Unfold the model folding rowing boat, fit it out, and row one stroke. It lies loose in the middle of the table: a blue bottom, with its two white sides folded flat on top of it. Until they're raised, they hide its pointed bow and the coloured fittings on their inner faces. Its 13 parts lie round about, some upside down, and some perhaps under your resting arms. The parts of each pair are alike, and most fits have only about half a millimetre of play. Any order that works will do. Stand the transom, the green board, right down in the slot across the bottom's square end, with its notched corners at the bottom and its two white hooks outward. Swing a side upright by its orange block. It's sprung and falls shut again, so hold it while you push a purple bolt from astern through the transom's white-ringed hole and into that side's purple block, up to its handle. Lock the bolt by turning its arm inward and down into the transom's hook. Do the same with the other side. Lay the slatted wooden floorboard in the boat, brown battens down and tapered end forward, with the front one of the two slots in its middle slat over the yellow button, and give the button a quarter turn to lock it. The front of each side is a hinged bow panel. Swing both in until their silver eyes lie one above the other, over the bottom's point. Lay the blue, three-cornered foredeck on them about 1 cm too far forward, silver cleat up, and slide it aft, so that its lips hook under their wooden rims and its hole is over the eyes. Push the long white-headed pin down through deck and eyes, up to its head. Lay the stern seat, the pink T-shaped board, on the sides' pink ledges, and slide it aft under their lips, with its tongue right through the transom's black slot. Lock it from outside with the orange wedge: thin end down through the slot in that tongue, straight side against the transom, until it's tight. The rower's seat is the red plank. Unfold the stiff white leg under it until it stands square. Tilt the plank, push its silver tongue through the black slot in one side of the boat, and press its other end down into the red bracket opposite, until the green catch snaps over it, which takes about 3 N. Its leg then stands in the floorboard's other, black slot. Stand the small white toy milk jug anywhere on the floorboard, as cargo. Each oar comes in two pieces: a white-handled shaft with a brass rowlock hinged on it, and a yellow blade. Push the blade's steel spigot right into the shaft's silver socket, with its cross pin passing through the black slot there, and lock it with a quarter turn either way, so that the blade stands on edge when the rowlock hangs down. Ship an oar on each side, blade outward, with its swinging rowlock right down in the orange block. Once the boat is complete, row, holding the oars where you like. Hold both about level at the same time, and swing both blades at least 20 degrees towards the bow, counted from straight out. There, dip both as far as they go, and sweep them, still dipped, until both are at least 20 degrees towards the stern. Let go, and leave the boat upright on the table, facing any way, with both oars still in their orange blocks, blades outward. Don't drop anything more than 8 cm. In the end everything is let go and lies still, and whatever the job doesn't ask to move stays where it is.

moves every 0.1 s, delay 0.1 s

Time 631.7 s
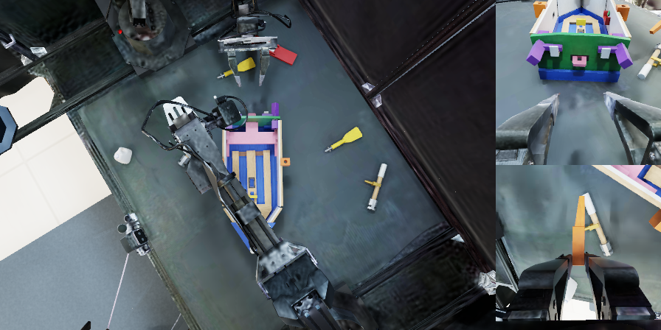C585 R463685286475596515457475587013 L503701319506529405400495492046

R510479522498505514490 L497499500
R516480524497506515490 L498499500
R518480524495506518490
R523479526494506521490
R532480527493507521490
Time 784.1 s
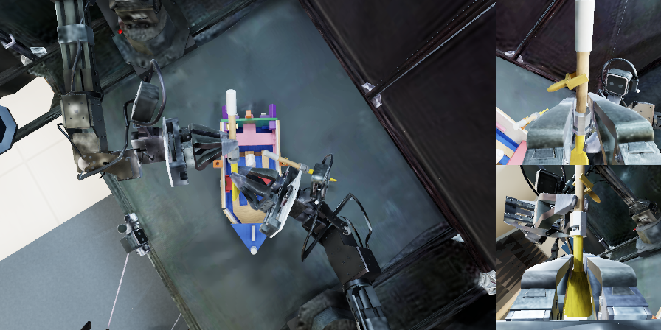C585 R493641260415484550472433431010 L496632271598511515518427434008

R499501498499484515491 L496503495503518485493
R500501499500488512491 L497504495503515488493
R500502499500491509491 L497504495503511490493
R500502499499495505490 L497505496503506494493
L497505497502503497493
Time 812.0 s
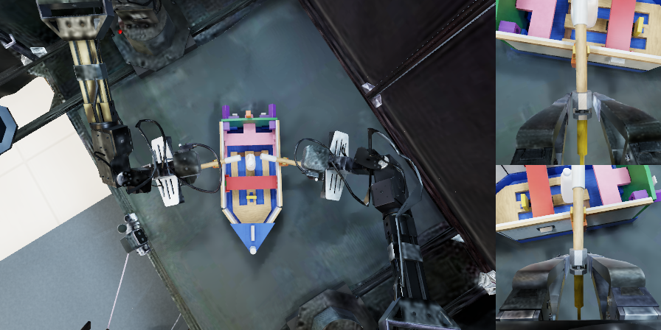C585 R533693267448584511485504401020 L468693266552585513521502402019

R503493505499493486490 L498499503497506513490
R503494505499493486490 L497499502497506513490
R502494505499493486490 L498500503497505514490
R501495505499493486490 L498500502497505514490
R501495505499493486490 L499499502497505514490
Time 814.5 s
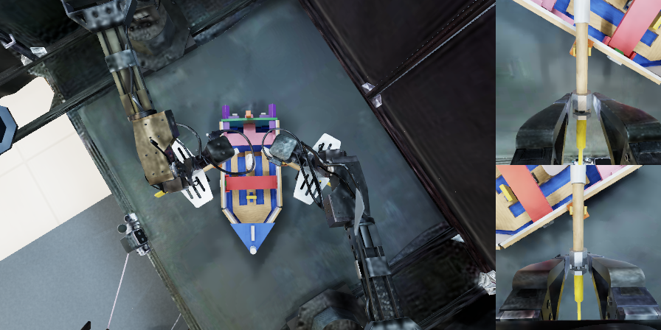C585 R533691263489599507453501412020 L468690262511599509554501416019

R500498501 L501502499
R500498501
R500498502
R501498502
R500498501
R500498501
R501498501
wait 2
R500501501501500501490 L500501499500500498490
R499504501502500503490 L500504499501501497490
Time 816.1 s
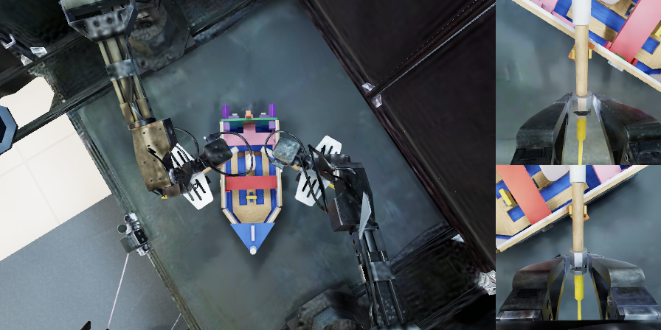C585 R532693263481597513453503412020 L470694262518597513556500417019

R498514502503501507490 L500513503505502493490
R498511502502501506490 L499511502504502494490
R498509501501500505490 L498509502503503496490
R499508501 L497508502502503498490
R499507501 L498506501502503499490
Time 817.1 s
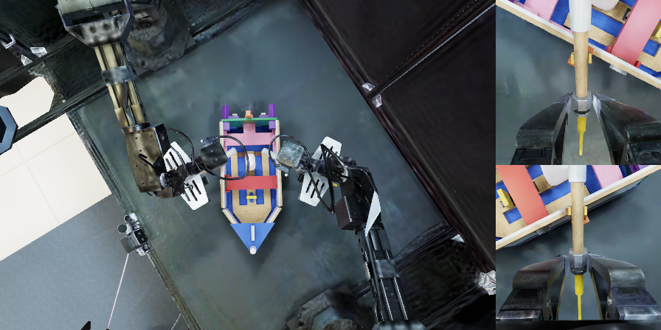C585 R532696265474596514465504406020 L470696264526596513544500410019

R501507506498485497490 L495506507500518502490
R501507506497484497490 L496507507499517503490
R501508506497484497490 L496507508499517503490
R500507506497484497490 L496507508499517503490
R500508506497485497490 L496507508500517503490
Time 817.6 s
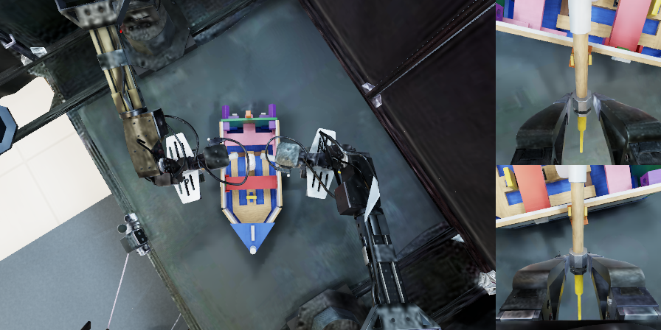C585 R533696267475597507486504401020 L469696266525597506523500403019

R500508506497485497490 L497507508500516503490
R499508506498484497490 L497507508500516502490
R498508506498484497490 L497507509501516502490
R498509506498484497490 L497507509501517503490
R498508506498484497490 L499507509501517503490
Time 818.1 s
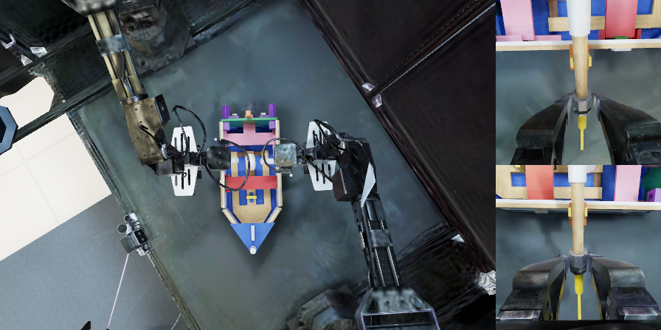C585 R533696270478598501511503401020 L469696268522598499497499400019

R497508506499484496490 L498507509501517503490
R497508505499484496490 L499507510501516502490
R497508506499484497490 L499507510501516502490
R497509505499484497490 L499508510502516503490
R497509505498484496490 L499507510502516503490
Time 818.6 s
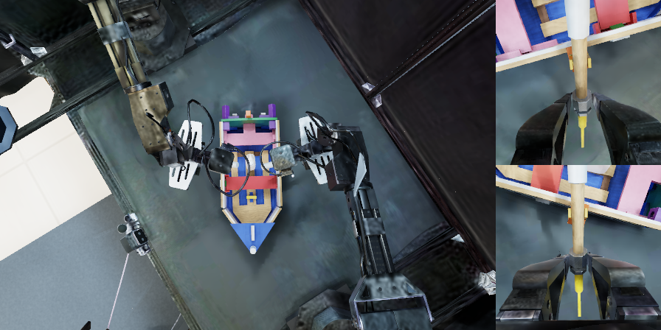C585 R532696272482598498532504405020 L470696271518598494476499403019

R496509504498484496490 L500508510502516503490
R496509504498484496490 L501508509501516503490
R496509503499487497490 L500508508501512502490
R496510501498490498490 L500507507501509501490
R497509501498494499490 L500507506502505501490
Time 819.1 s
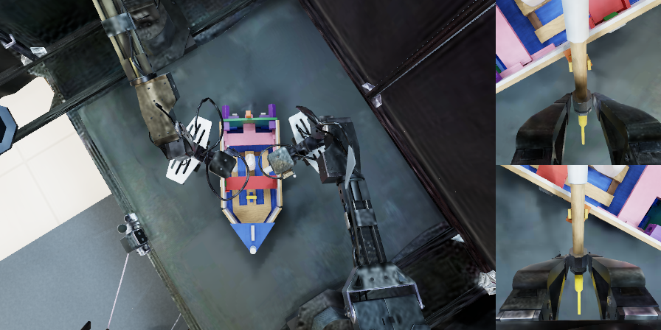C585 R532696274487599496549503413020 L471696273513599491457498410019

R498509500498496499490 L500508505502503501490
R498509499498497500490 L499507505
R498509499 L499507505
R498509499 L499507505
R498509498 L499507505
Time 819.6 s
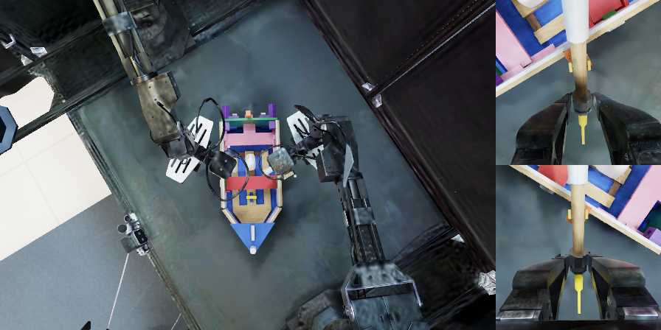C585 R531696274487599495552502414020 L471696273513599491456498410019

R499507499 L499507505
R500504500 L499507505
R499503499 L499507504
R499502499 L499507505
R499502499 L499507505
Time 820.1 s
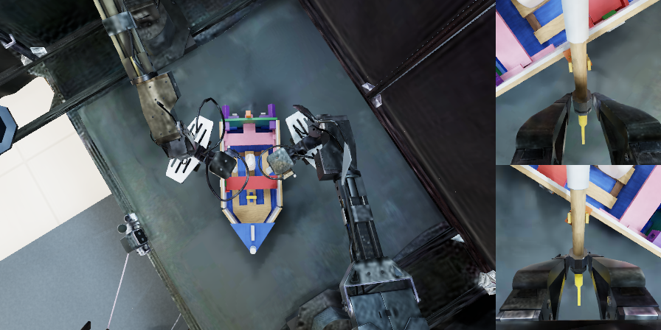C585 R531697274487599494553502415020 L471696273513599491456498410019

R499502499 L499507505
L499507505
L499507505
R499502499 L499507505
L499507505
L499506505
R499501499 L499507505
R499501499499500500519 L499507505502501500520
R499501499499501500519 L499507505502501500520
R499501499499500500516 L499506504502501500517
R501497500 L500503503
R501497500 L500502502
R501497501
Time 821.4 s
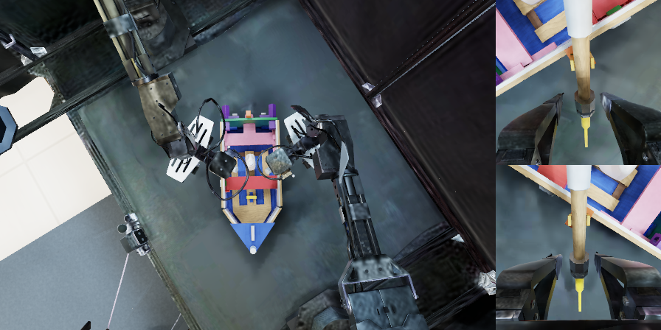C585 R531699274488599493553500415038 L471698274513599493455499411038

R501497501
R502486502 L499489500
R502476502 L498478500
R504469502 L498469500
R504465502 L499462496497500500500
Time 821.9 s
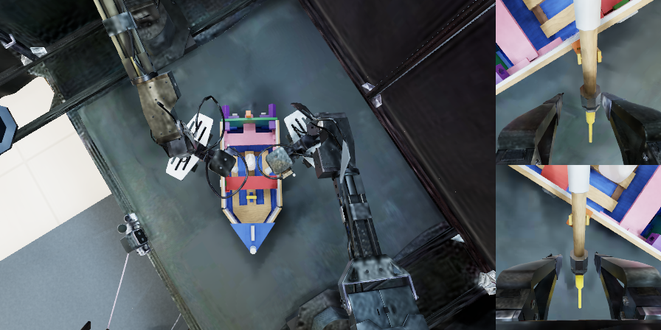C585 R531694274488599491554499416038 L470695276512599496455502411038

R505463503 L498462496497500500500
R505464502 L498463496497500499500
R506470502502502500500 L499469496497500499500
R506476502502502500500 L498475495
R506484502502502500500 L499482495
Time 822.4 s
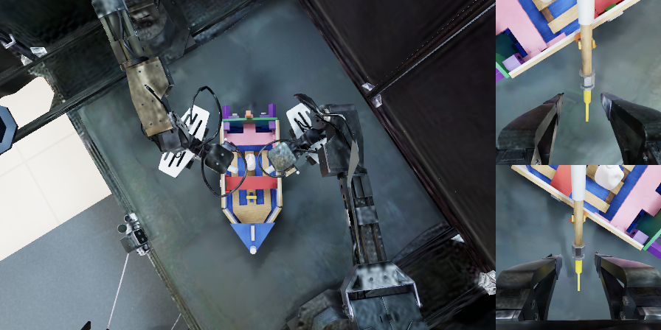C585 R531684274487599491554500416038 L470684276512599495455501410038

R506489502502502499500 L499487494
R505492502 L499490494
R505492502 L499490494
R505493502 L499491494
R505493501 L499493496
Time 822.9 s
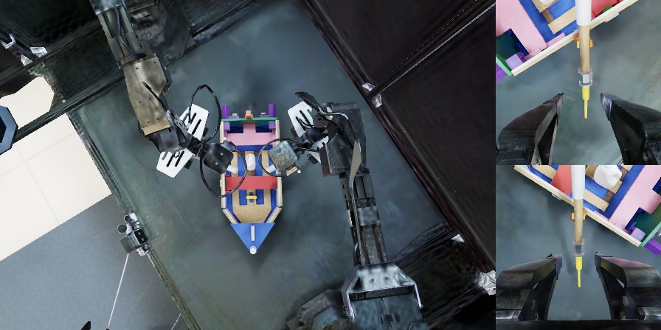C585 R531682274488599492554500416038 L469681275512599494455500411038

R503494501 L500496498
R503496501
R502499501
hold
hold
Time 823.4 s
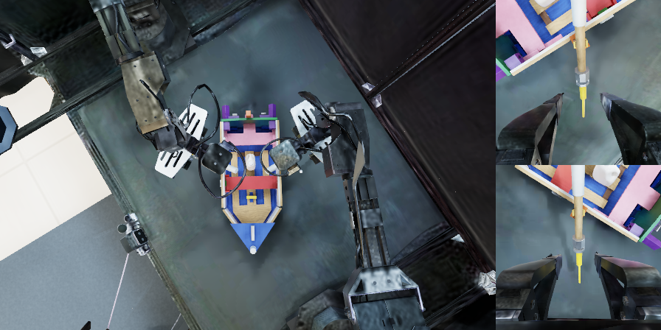C585 R532681275488599493553500415038 L469681275512599493455499411038

hold
hold
hold
hold
hold
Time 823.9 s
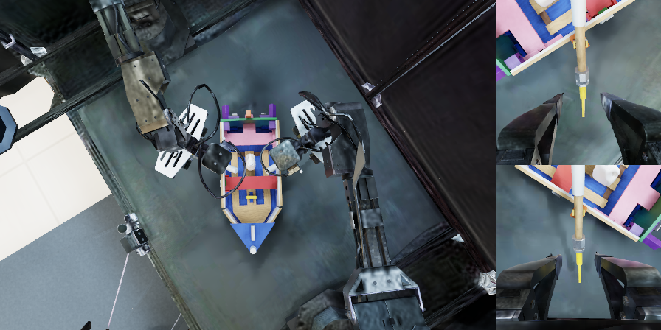C585 R532681275488599493553501415038 L469681275512599493455499411038

hold
hold
hold
hold
hold
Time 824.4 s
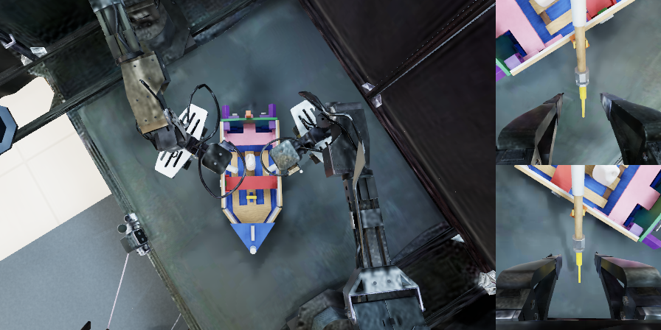C585 R532681275488599493553501415038 L469681275512599493455499411038

hold
hold
hold
hold
hold
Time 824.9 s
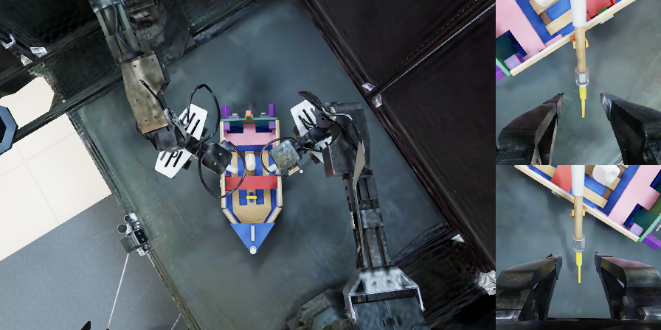C585 R532681275488599493553501415038 L469681275512599493455499411038

done
